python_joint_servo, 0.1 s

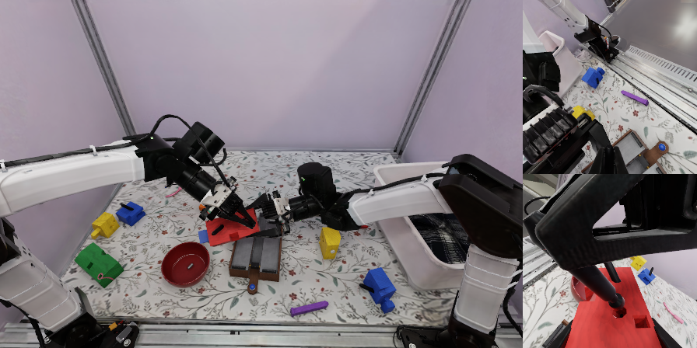R joints 49 107 59 29 -51 -44, 208 49 177, -19 96 -20, 83 27 49, 60. L joints -45 90 77 -45 52 80, 158 43 241, -34 -78 -53, -69 59 -42, 9. Camera -172 9 649, 77 2 -64, 2 -100 -1
right.servo_j([0.864, 1.872, 1.023, 0.514, -0.884, -0.765])
right.gripper.move(0.060)
left.servo_j([-0.790, 1.572, 1.343, -0.781, 0.910, 1.402])
left.gripper.move(0.009)

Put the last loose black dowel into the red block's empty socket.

right.gripper.move(0.020)
left.servo_j([-0.781, 1.608, 1.361, -0.817, 0.899, 1.427])
left.gripper.move(0.000)
